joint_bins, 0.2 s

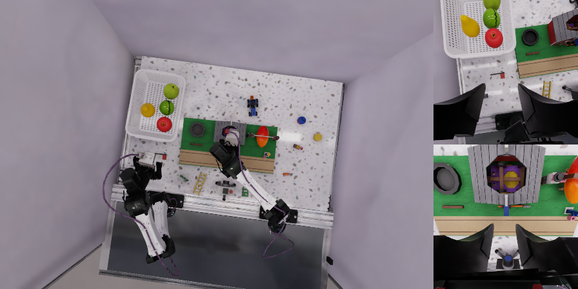R joints 51 111 99 -57 22 46, 301 9 133, 49 2 -87, 3 -100 -1, 43. L joints 26 47 62 -61 24 23, 205 338 238, 75 -9 -66, -12 -99 0, 67. Camera 274 52 1429, 4 1 -100, 13 -99 -1

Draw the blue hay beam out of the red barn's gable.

129 127 126 130 128 127 122 128 128 128 128 128 128 196
